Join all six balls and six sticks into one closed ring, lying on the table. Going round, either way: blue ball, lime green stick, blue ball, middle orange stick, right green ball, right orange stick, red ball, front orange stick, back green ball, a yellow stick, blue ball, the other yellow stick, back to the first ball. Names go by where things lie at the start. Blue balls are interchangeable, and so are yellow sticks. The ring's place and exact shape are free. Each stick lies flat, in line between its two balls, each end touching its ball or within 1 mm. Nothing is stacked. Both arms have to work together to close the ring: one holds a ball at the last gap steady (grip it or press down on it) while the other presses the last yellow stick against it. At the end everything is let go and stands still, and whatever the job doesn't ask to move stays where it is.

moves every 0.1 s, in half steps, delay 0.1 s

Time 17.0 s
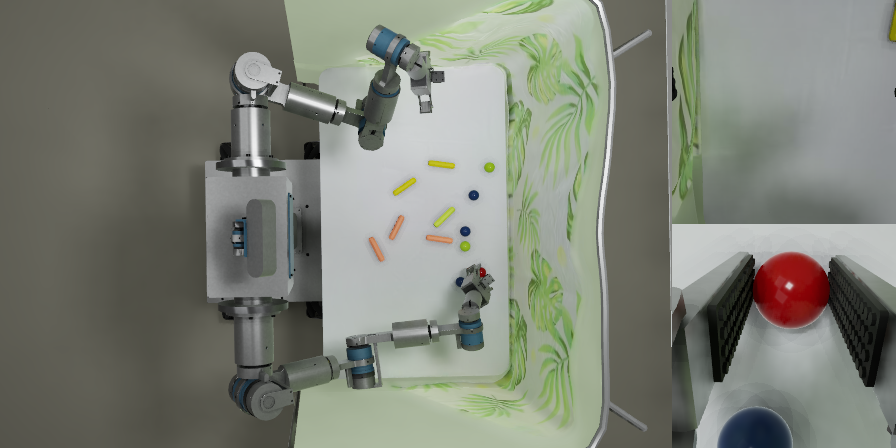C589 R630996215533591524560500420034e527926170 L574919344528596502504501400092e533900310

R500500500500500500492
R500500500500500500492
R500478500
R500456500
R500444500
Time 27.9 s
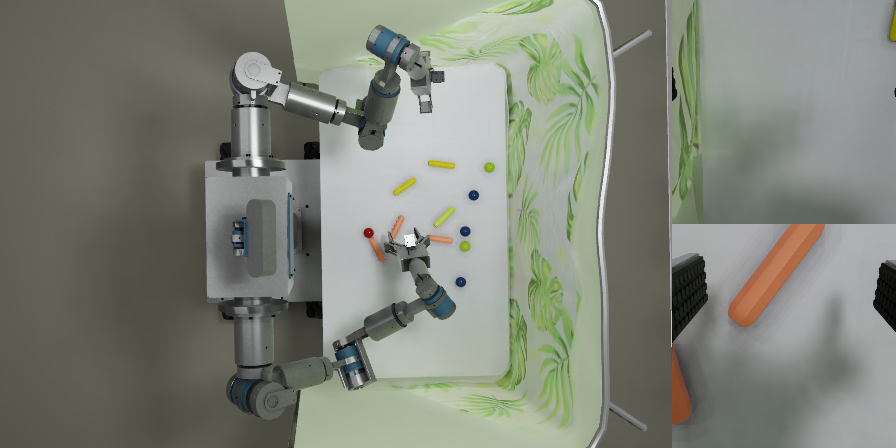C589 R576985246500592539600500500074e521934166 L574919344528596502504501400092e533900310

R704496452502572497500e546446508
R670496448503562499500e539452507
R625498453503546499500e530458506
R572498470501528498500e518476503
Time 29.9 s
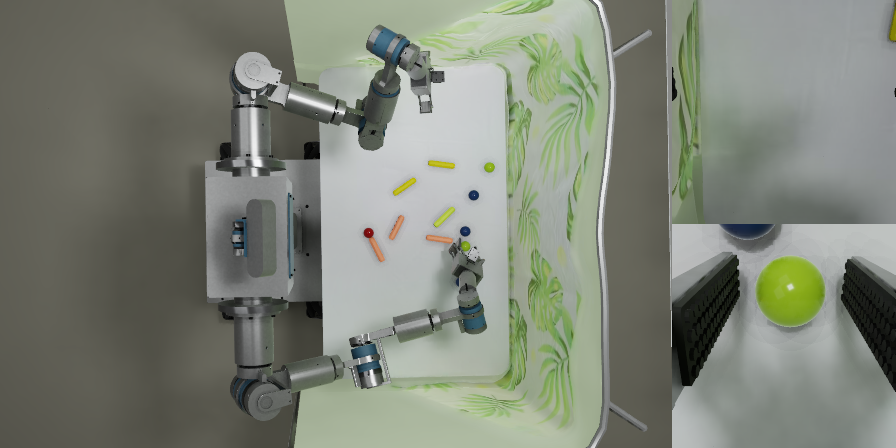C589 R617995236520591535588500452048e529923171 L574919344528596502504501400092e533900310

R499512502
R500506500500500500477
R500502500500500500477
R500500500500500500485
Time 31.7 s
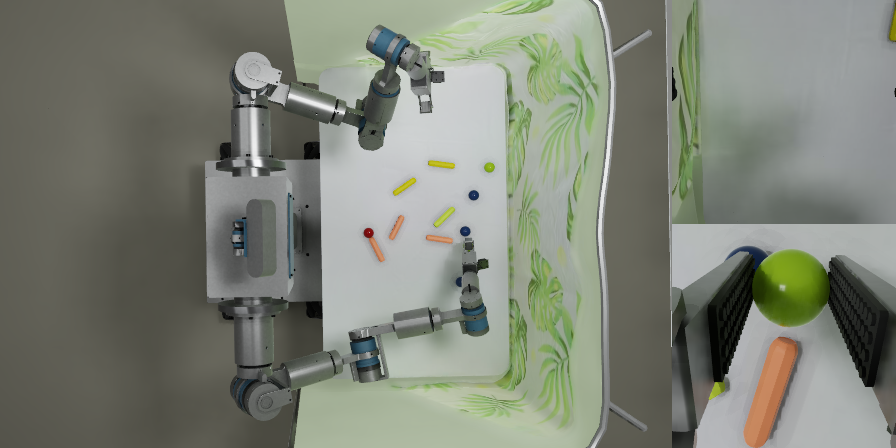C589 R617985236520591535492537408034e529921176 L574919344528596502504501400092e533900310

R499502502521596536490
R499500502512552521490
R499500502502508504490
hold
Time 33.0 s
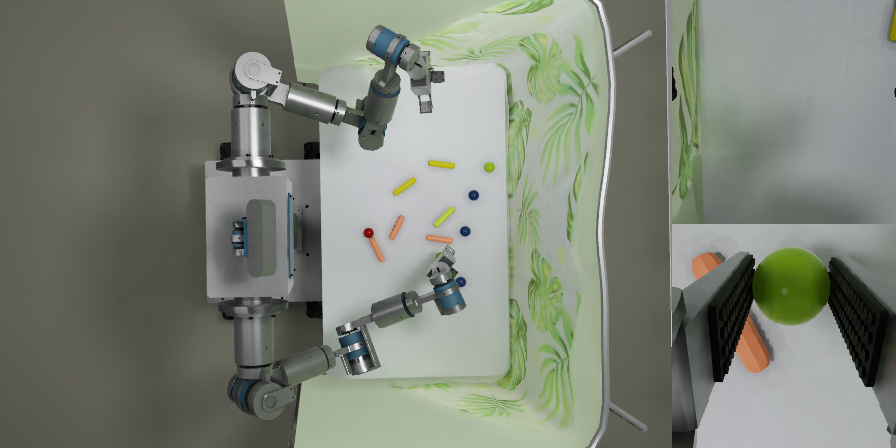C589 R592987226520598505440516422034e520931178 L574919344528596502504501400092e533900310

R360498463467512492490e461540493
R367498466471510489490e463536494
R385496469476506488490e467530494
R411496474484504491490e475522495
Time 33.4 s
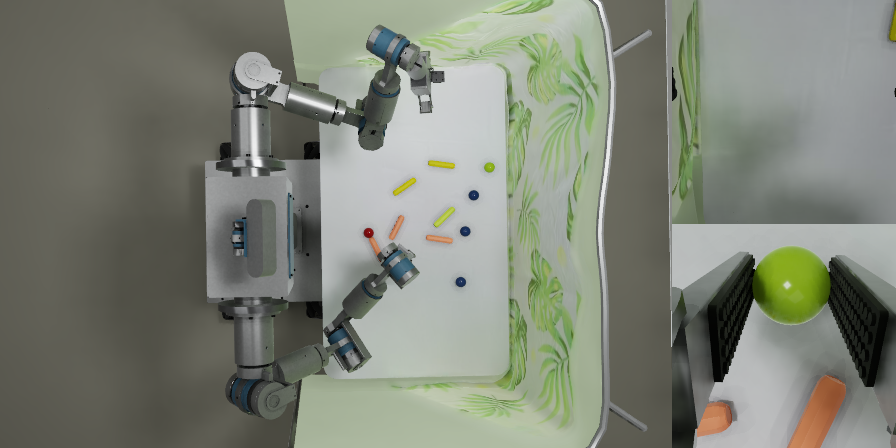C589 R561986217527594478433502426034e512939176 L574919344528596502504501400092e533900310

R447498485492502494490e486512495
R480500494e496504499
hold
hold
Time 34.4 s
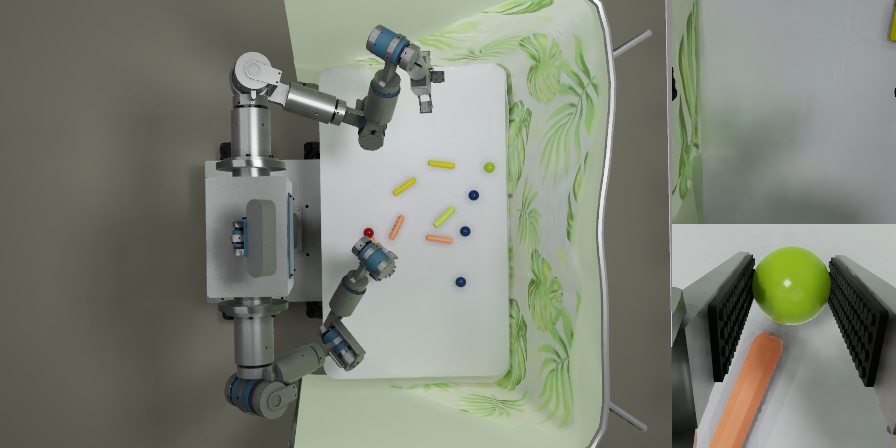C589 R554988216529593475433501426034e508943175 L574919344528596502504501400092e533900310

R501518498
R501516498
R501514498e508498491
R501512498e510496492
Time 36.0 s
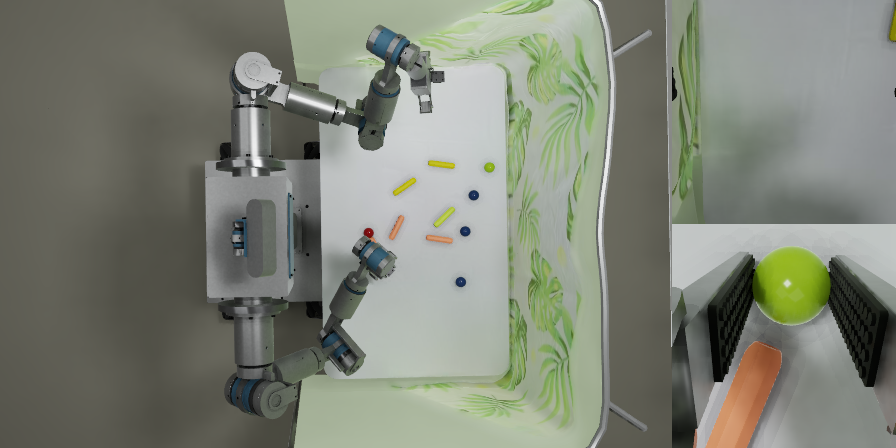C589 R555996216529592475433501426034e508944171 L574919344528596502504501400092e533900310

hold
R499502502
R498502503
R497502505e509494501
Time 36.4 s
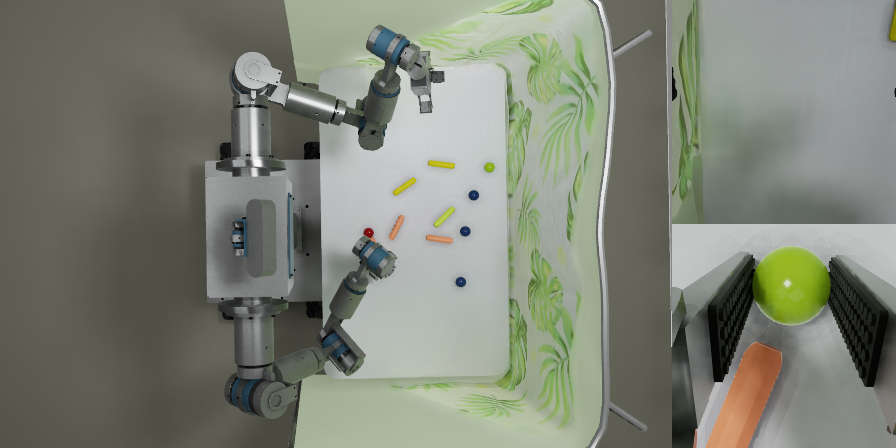C589 R555997216529592475433501426034e508944171 L574919344528596502504501400092e533900310

R498500506e512492501
R499500504
hold
hold
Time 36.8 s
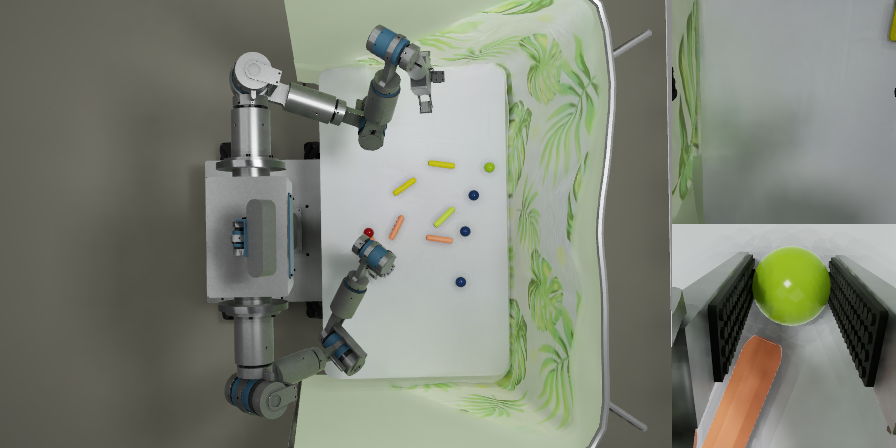C589 R554997216529592475432501426034e509943171 L574919344528596502504501400092e533900310

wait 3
R498500503
R498500506
hold
R501500503
R499500504
hold
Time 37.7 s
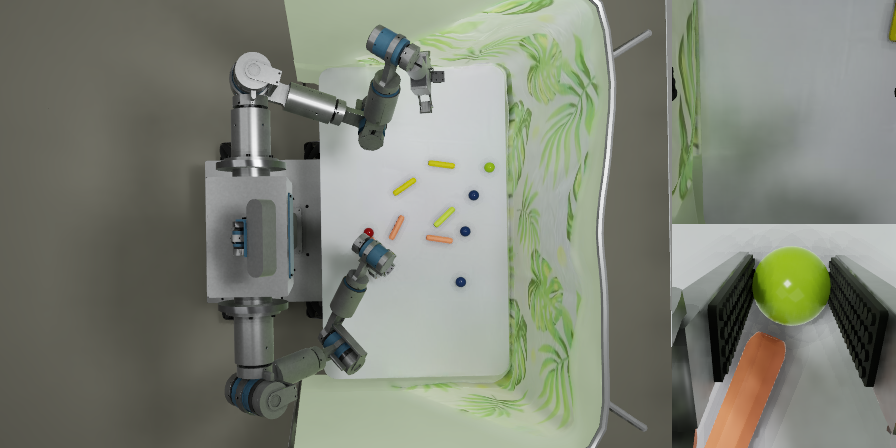C589 R554997217529592475432501426034e509943172 L574919344528596502504501400092e533900310

R499500502
R499500504
Re510492502
Re510494500
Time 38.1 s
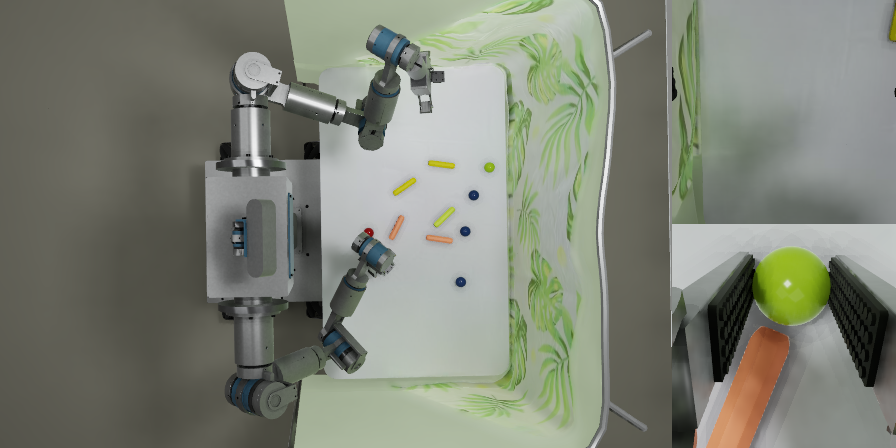C589 R554997218529592475432501426034e509943172 L574919344528596502504501400092e533900310

hold
hold
hold
R500500500500500500521
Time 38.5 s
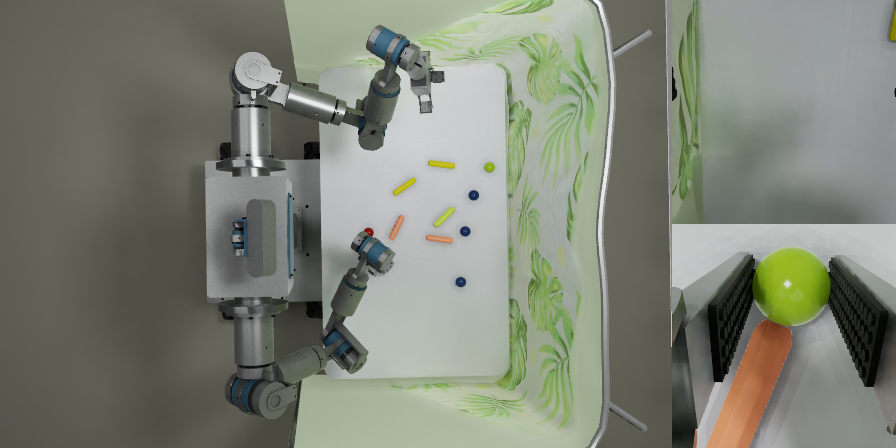C589 R554997219529593475433501426034e510942172 L574919344528596502504501400092e533900310

R500500500500500500521
R500500500500500500516
hold
hold
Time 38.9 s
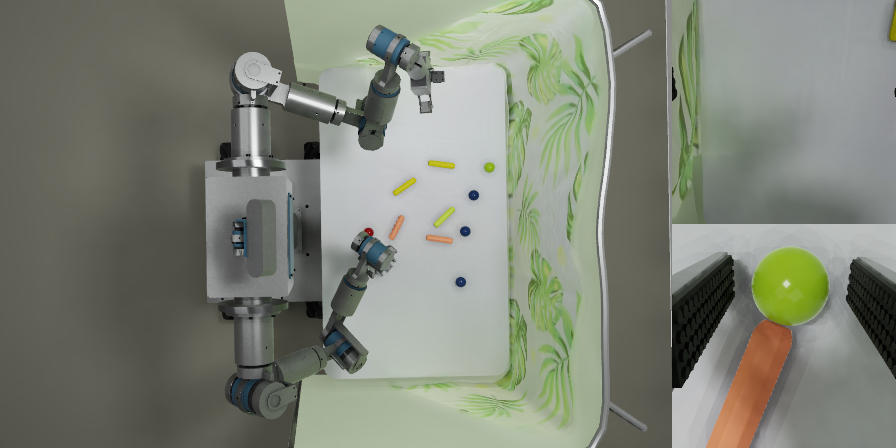C589 R554997219529593475433501426052e510942172 L574919344528596502504501400092e533900310

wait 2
R500478500
R500456500
R500442500500500500523
R500438500500500500523
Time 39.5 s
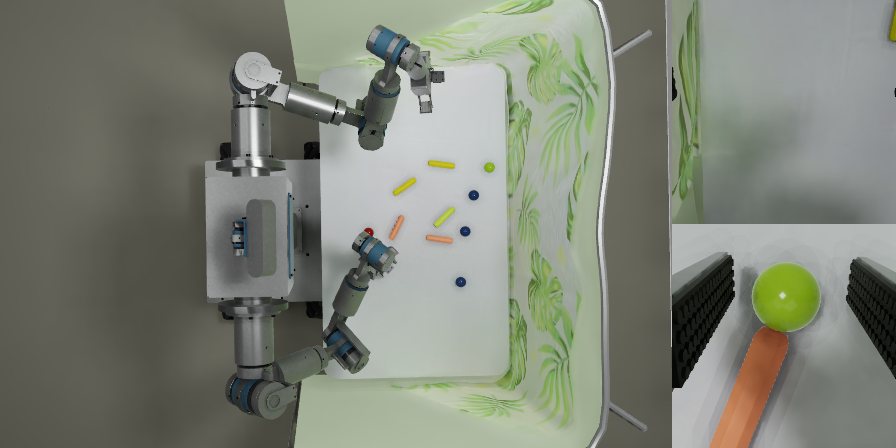C589 R554990218528592474432500427059e512940173 L574919344528596502504501400092e533900310

R502464501500500500516
R502490501
hold
hold
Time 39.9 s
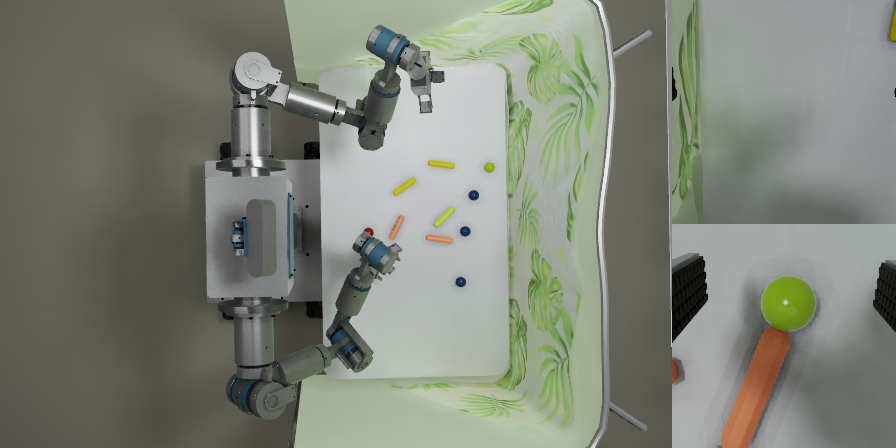C589 R554985218529592475432501427074e515938175 L574919344528596502504501400092e533900310

hold
R505502503499498502500e502498501
R525504513501490503500e508492503
R551504525504482505500e515486503
R568504535504474508500e523478506
R585504542504468508500e527472507
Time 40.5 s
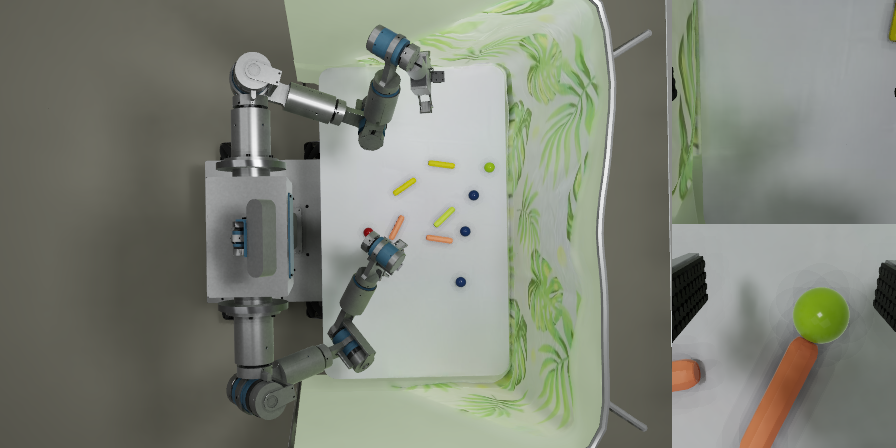C589 R563986223528594479443499418074e518935176 L574919344528596502504501400092e533900310

R597504546507466507500e530468506
R601500548510464507500e530466506
R602496546510464502500e530466506
R597494543512466501500e528466505
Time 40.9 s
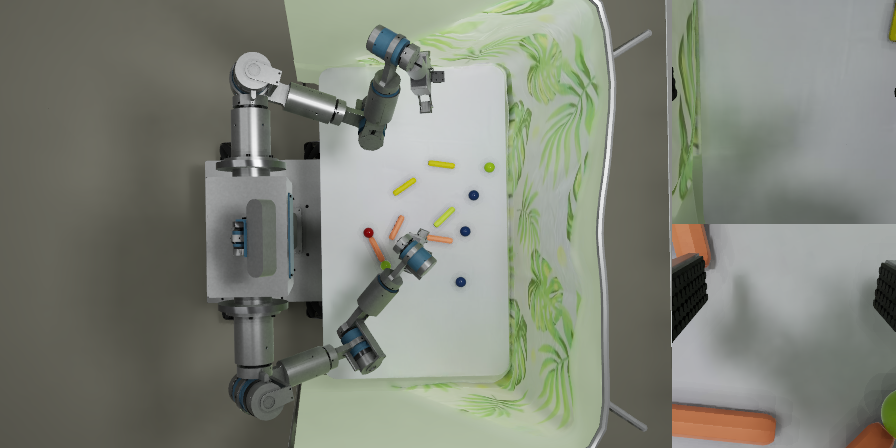C589 R584987232527596492468501405074e523928177 L574919344528596502504501400092e533900310

R589492537510470500500e525466505
R574490530508474498500e520470506
R556490522507480497500e514478505
R534494514504490498500e509488501
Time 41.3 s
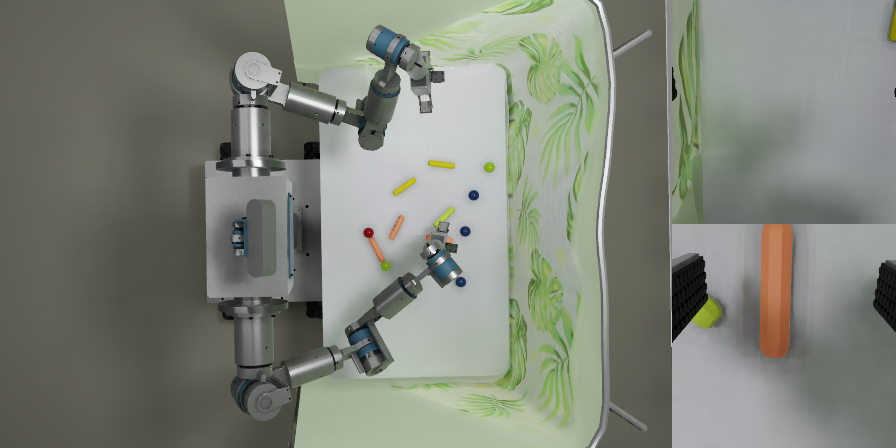C589 R600985239528596504488507401074e527923178 L574919344528596502504501400092e533900310

R513498506e503494502
hold
hold
hold
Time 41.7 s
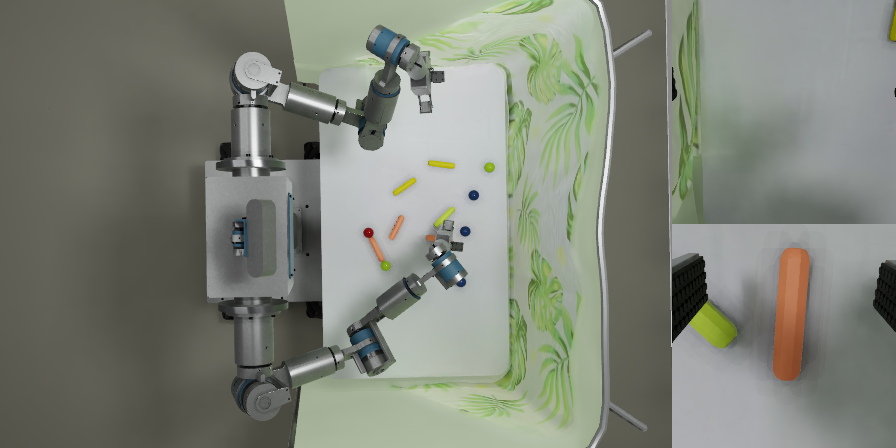C589 R601985240529596505489508401074e528922178 L574919344528596502504501400092e533900310

hold
R491508499500502500461
R483516500500502500461
R479520502500502500472
R480520501500502500492
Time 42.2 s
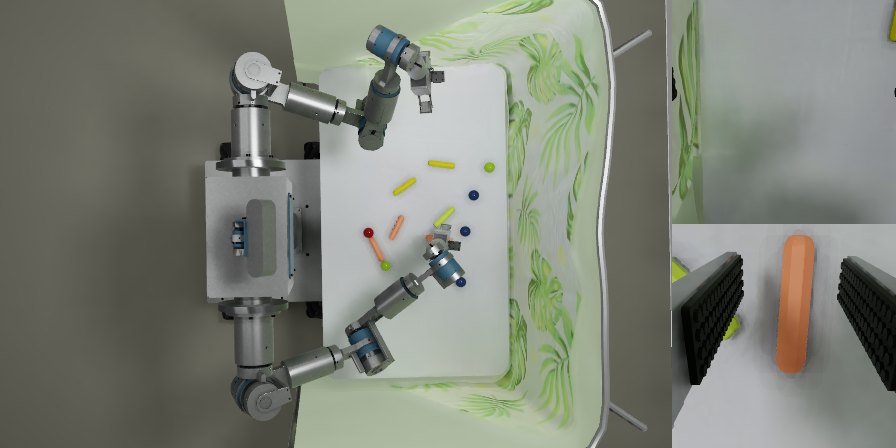C589 R598987241529596505489509401033e527924178 L574919344528596502504501400092e533900310

R483518500
R487520501
R490526500e479520505
R493528500e479520505
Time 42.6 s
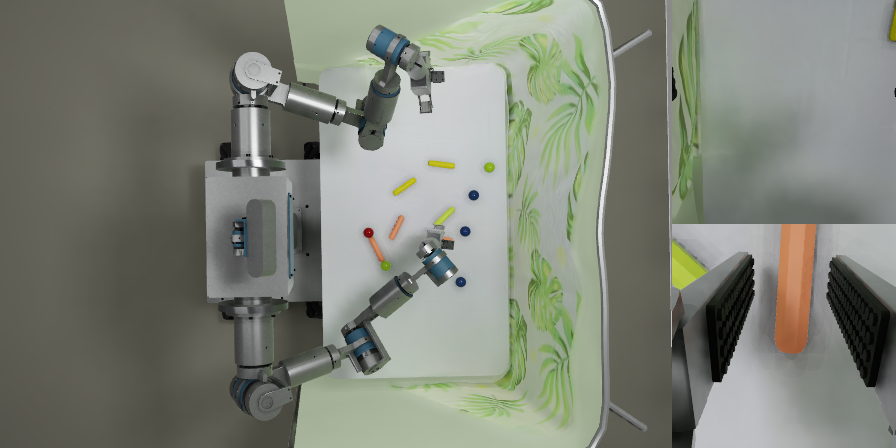C589 R596992240529596504488508401034e524927178 L574919344528596502504501400092e533900310

R494518501
R497516501
R500520500
R500518500
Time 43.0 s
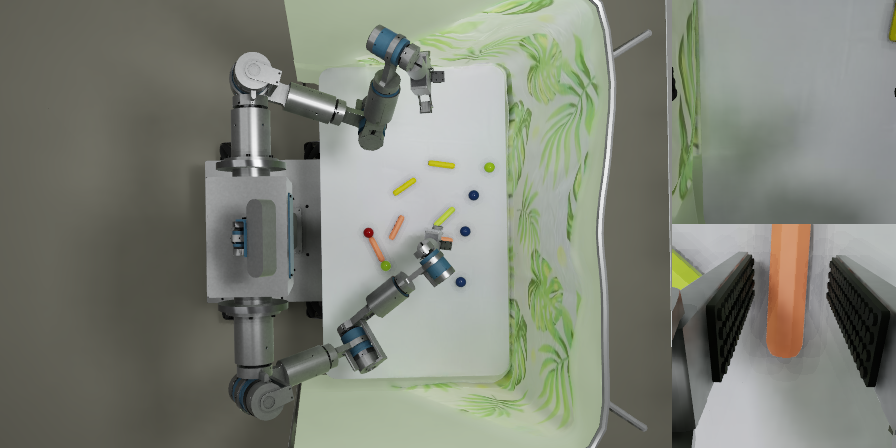C589 R595995240529596505488509401034e522929178 L574919344528596502504501400092e533900310

R500512500
R500506500500500500477
R500502500500500500477
R500500500500500500485
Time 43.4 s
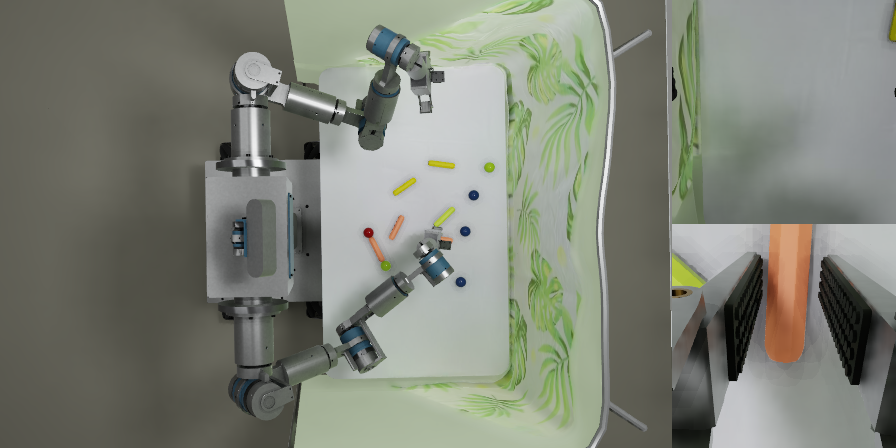C589 R595997241529596505488509401018e521930178 L574919344528596502504501400092e533900310

R500500500500500500494
R500500500500500500494
R501500498500500500494
R500478500500500500504
R500456500
R500444500
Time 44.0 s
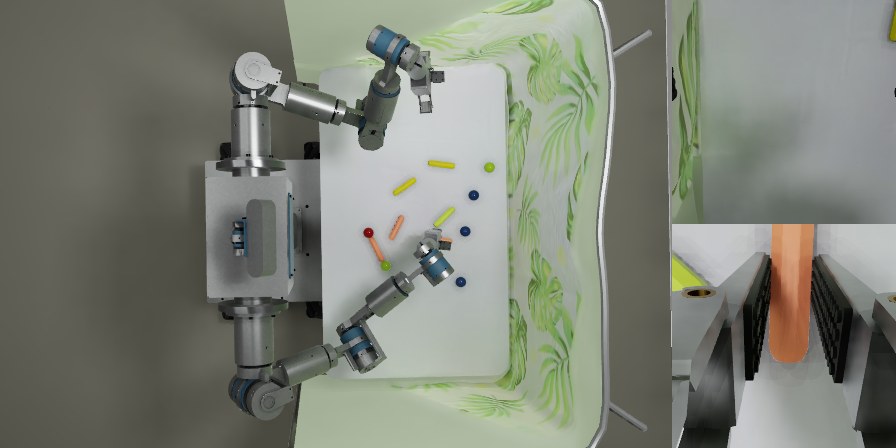C589 R595994240529596504488508401019e522929178 L574919344528596502504501400092e533900310

R500438500
R502462501
R502490501
hold
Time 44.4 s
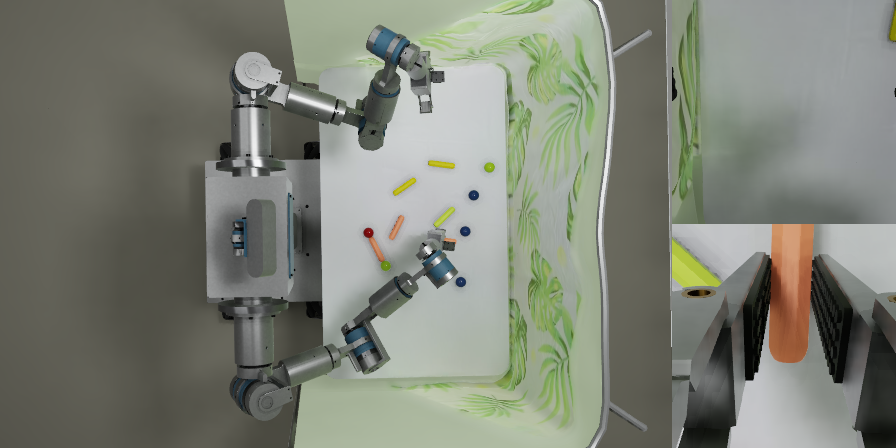C589 R596985240529595505488508401019e525926179 L574919344528596502504501400092e533900310

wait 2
R493500500500498500500e495506497
R476502496502492501500e484522491
R456504486502484501500e467540484
R442504474502480501500e454554478
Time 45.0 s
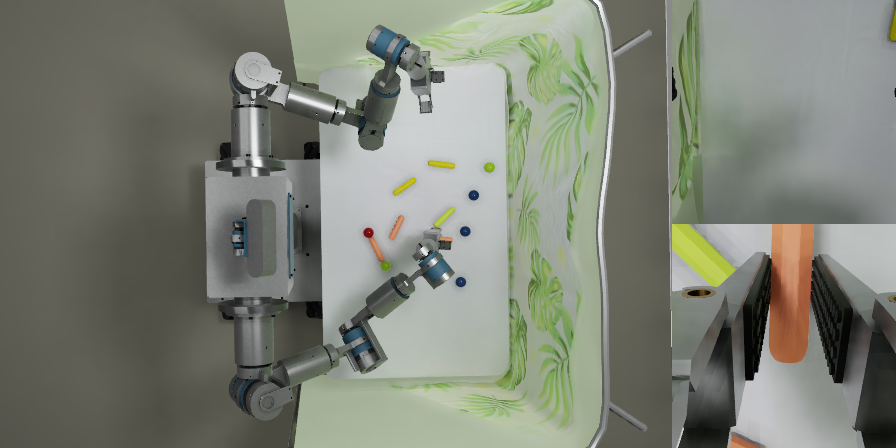C589 R590985240528596507495509401019e520931178 L574919344528596502504501400092e533900310

R433504463502478501500e442560474
R429504448502480501500e433562473
R431504438500484500500e432558472
R440502436498488499500e437548475
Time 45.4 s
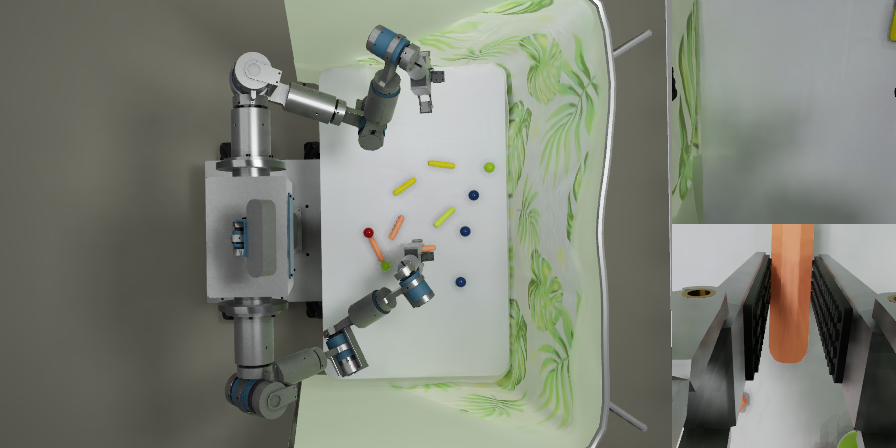C589 R576985230527596512511510401019e509942173 L574919344528596502504501400092e533900310

R452502447498492499500e448536481
R471502465498496499500e466522486
R489502485e486510493
hold
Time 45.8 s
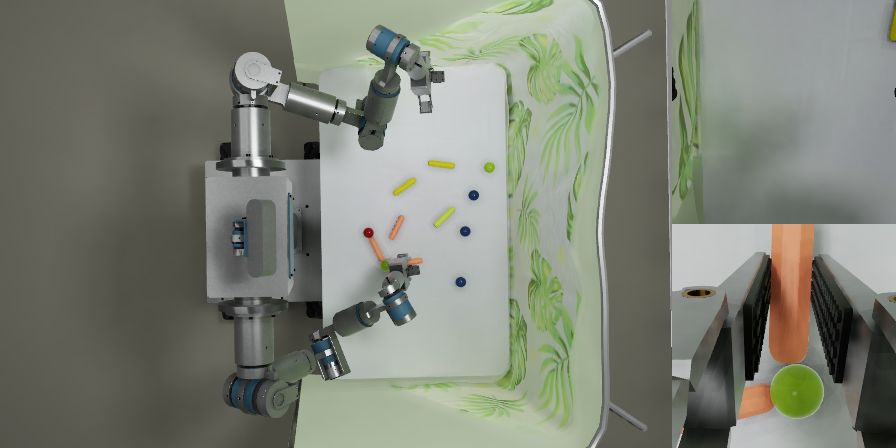C589 R569986223527596512515509401019e501947170 L574919344528596502504501400092e533900310

hold
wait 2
R500510500
R501520498
R502522497
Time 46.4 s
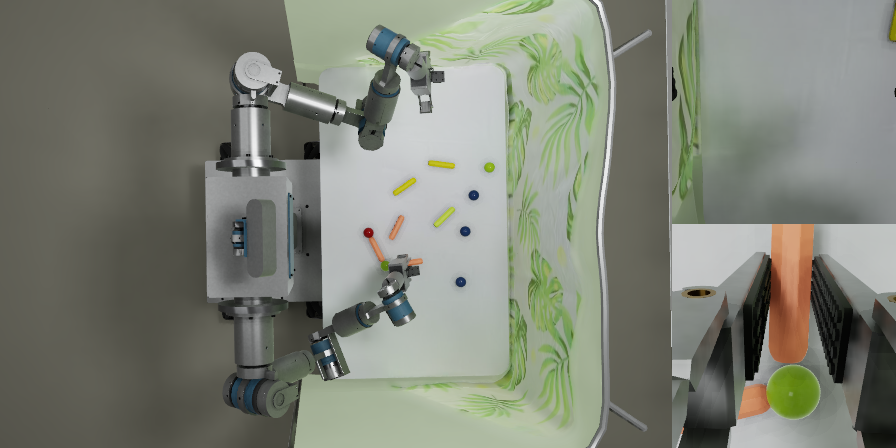C589 R570987222528595513514509401019e501948169 L574919344528596502504501400092e533900310

R502520497500502500500
R501518498
R501516498
R501514498
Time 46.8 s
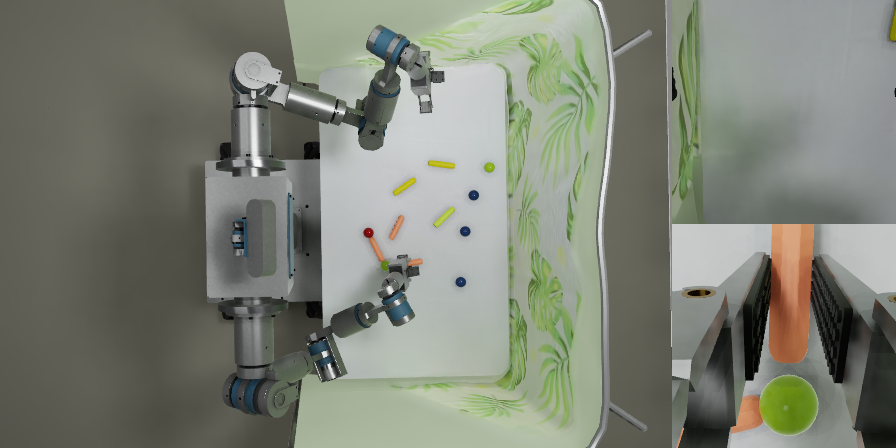C589 R570991222528595512514509401019e499949168 L574919344528596502504501400092e533900310

R501514498
R501512498500502500500
R500508500
R500508500e502500490
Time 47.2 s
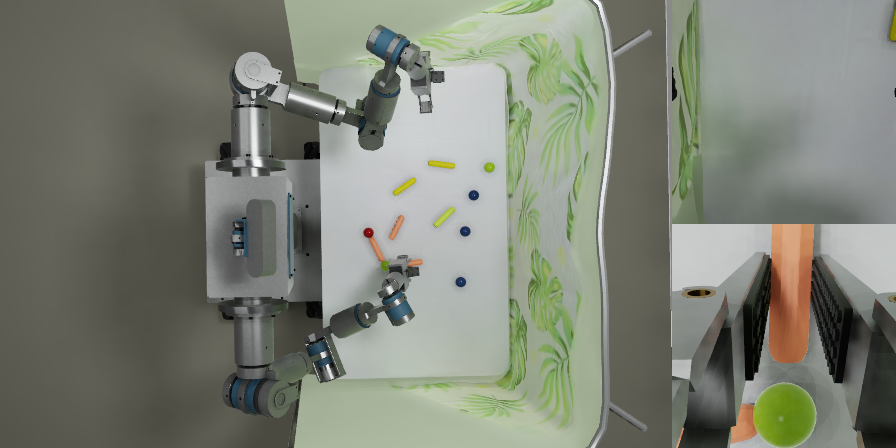C589 R570993222528595512513509401019e498950167 L574919344528596502504501400092e533900310

R500508500e504500488
R499508497
R500506500
R500506500
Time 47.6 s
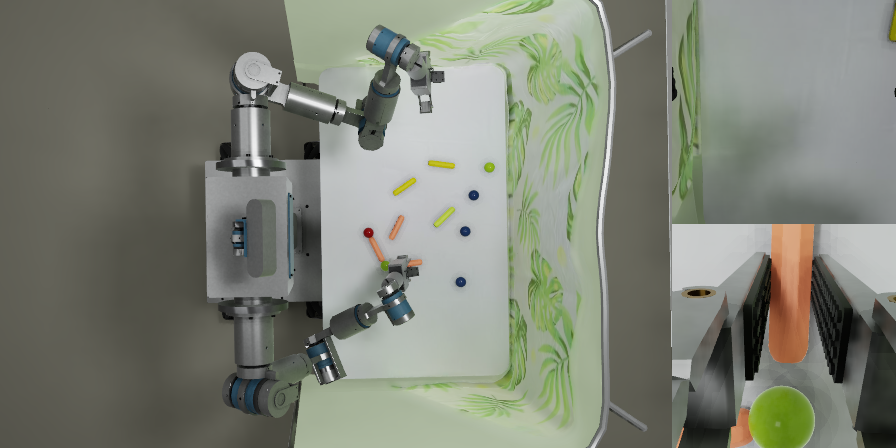C589 R570994221528595512513508401019e498950166 L574919344528596502504501400092e533900310

R500506500
R500506500
R500506500
R497504501
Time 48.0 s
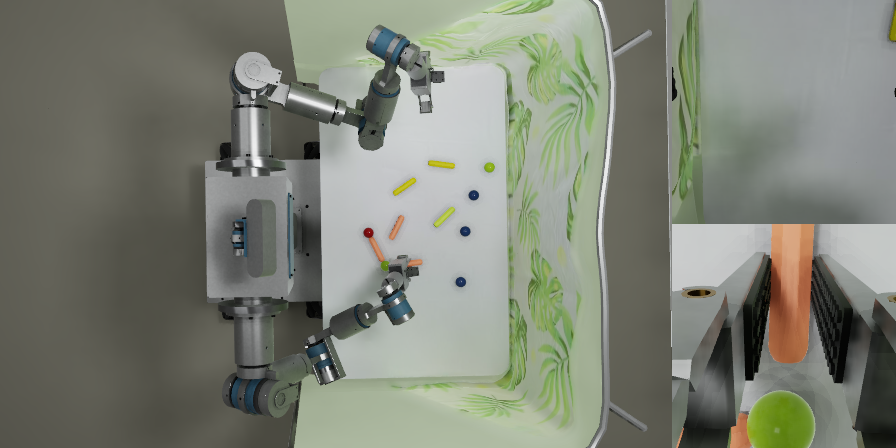C589 R571996221528595512513509401019e497950166 L574919344528596502504501400092e533900310

R496502499
R494500501
R496500499
R496500499
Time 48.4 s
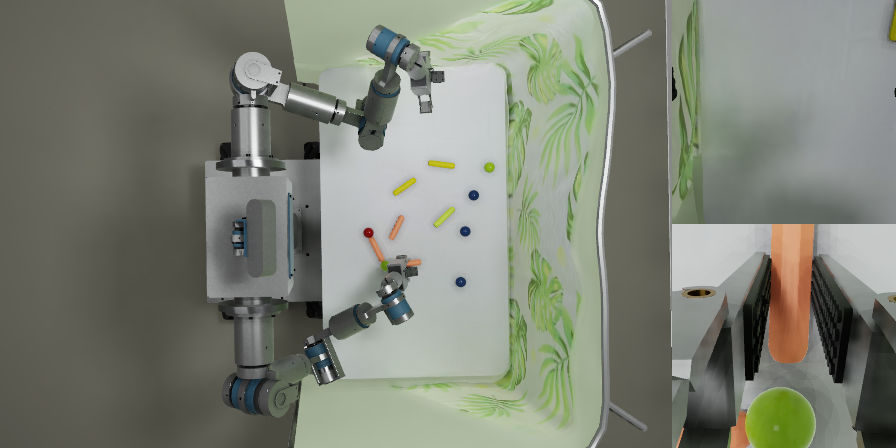C589 R570996221528595512513509401018e497951166 L574919344528596502504501400092e533900310

R496502499
R494502501
R494500501
R496500499
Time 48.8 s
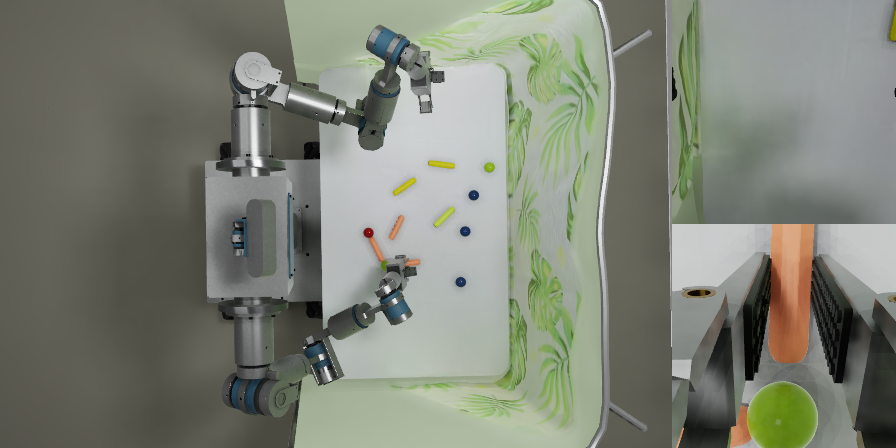C589 R569996221528595512513509401018e496951165 L574919344528596502504501400092e533900310

hold
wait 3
R498500499
R496500499
R496500499
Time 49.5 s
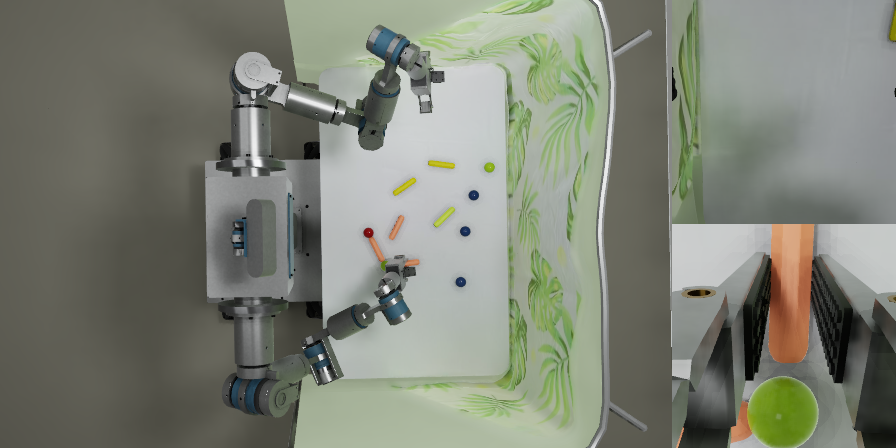C589 R568996221528595512513509401018e496951165 L574919344528596502504501400092e533900310

R496500499
R494500501
R496500502
hold
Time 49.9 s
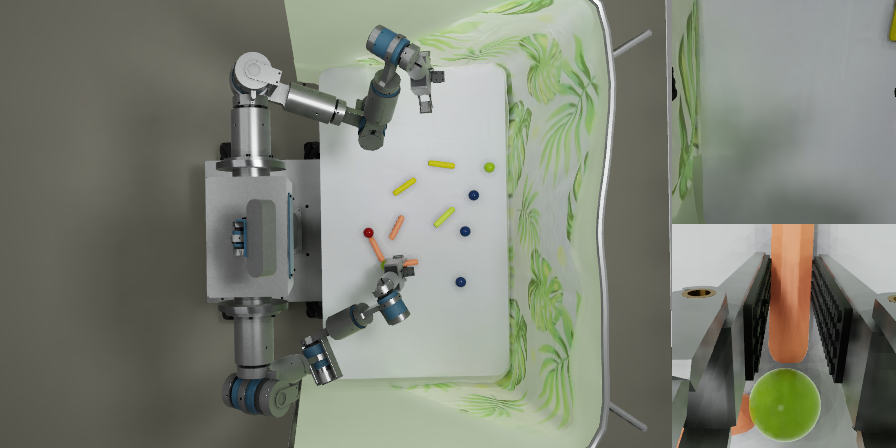C589 R567997221528595512513509401018e495951165 L574919344528596502504501400092e533900310

hold
hold
hold
R498500499
R496500499
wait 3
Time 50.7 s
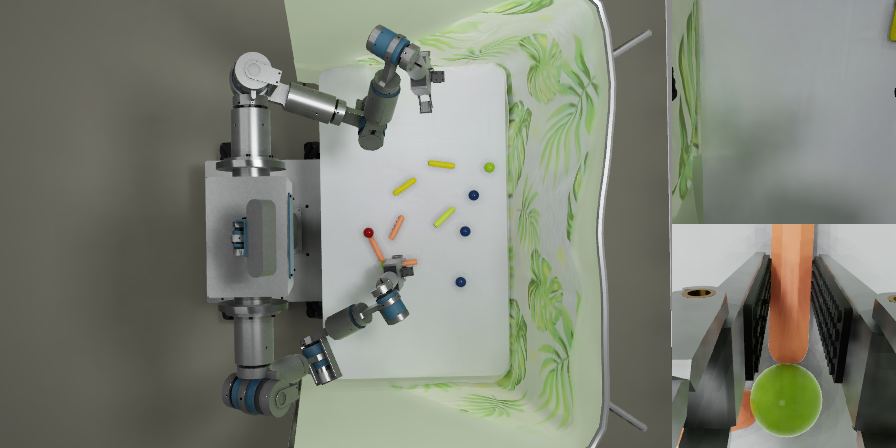C589 R567997221528595512513509401018e495952165 L574919344528596502504501400092e533900310

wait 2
R500500500500500500519
R500500500500500500519
R500500500500500500514
hold
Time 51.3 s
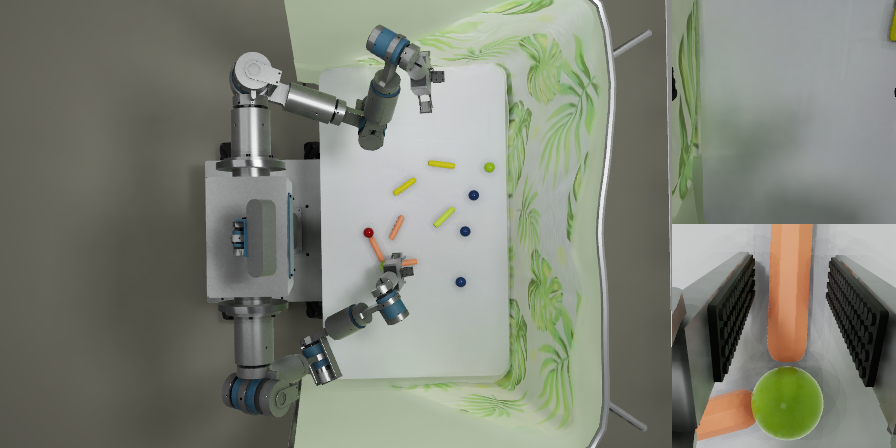C589 R567996221528595512513509401035e495952165 L574919344528596502504501400092e533900310

hold
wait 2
R498478499
R500456500
R503444499500500500540
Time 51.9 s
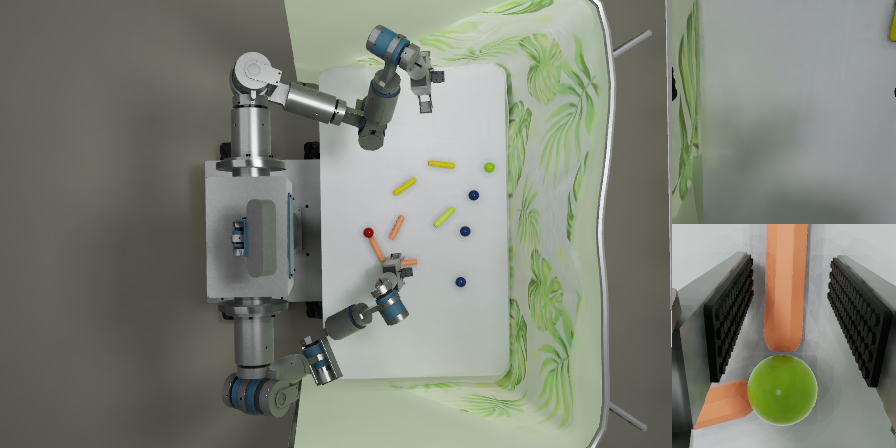C589 R566993220527596511513508401035e497951166 L574919344528596502504501400092e533900310

R502440501500500500540
R502464501500500500528
R502490501501500498510
hold
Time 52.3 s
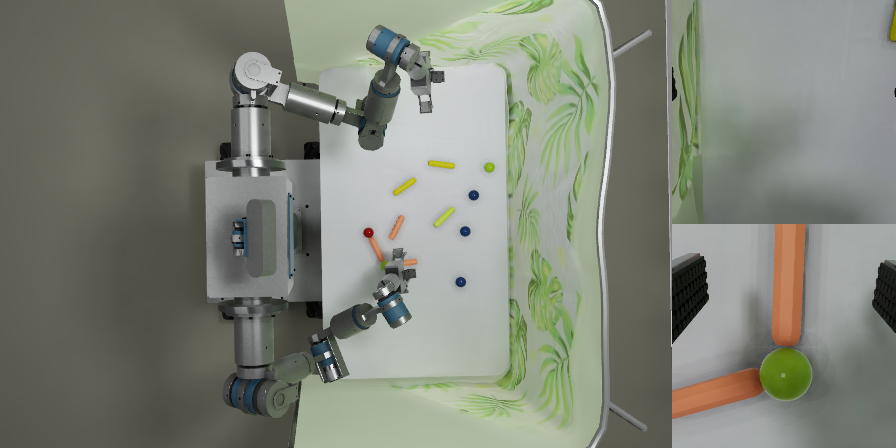C589 R566985221528595511513508401074e501948168 L574919344528596502504501400092e533900310

hold
hold
hold
R507500507500496500500e506496502
R526502525499486497500e522490500
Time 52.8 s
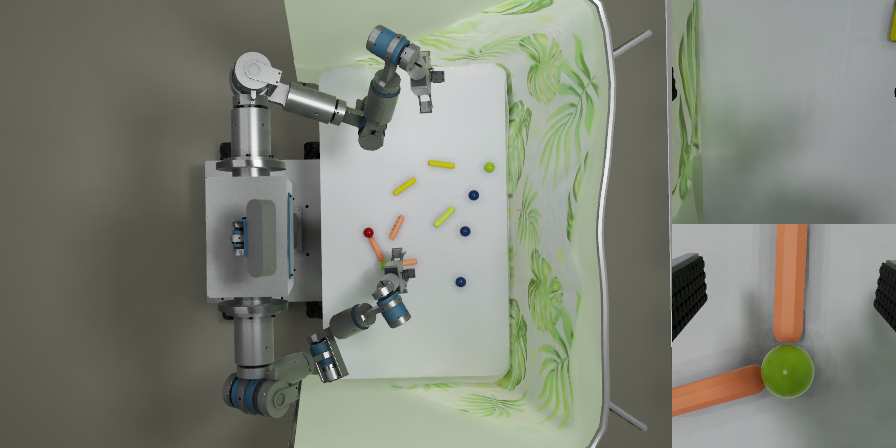C589 R567985221528595512514508401074e502947168 L574919344528596502504501400092e533900310

R552502548500476493500e537480499
R574504566500468490500e553470498
R589504572501462488500e563460497
R599504571501462488500e567454495
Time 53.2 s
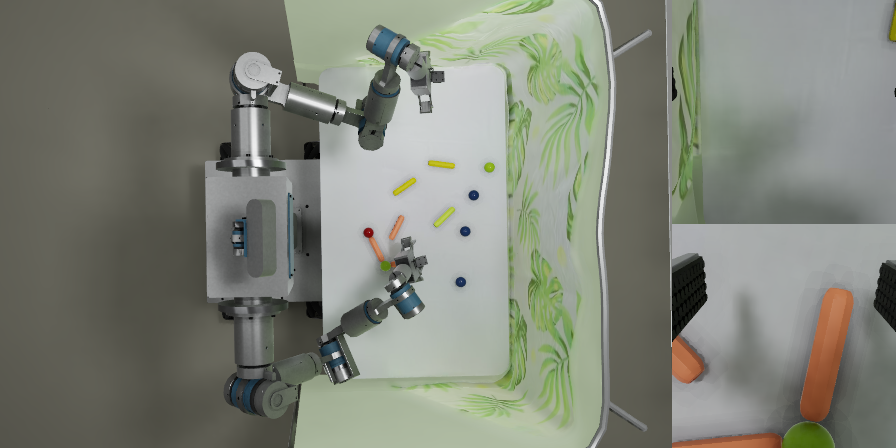C589 R581986234530593519537507407074e511942168 L574919344528596502504501400092e533900310

R606502564502466487500e568448496
R611496550500472486500e564446496
R608492534500478486500e558446497
R597486521502484487500e548452494
